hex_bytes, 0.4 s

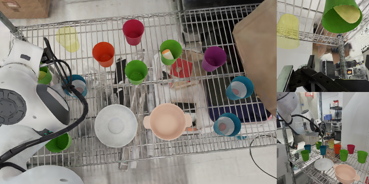R -333 706 297, -28 75 61, -91 0 -41, 89. Camera 855, 0 97 26, 100 0 0

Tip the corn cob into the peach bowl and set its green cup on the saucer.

9AE8498E7800800800000
